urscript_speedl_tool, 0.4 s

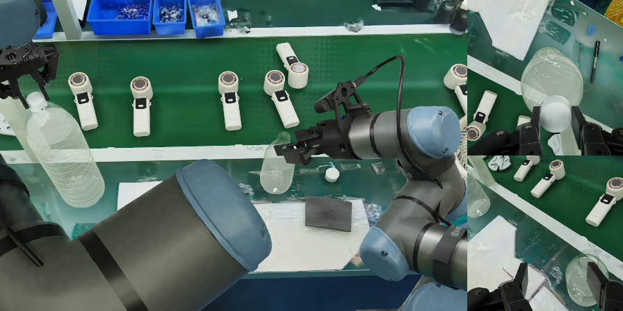R 108 749 544, -62 66 42, 68 19 71, 58. L -356 639 565, 0 100 0, -86 0 -51, 32. Camera 985, 0 82 57, 100 0 0

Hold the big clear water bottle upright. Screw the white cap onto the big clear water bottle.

speedl(in_tool([-0.148, 0.202, 0.032, -0.42, -0.80, 0.46]), a=5) # right
rq_move(85) # right
speedl(in_tool([-0.030, 0.032, 0.036, 0.00, 0.00, 0.00]), a=5) # left
rq_move(254) # left
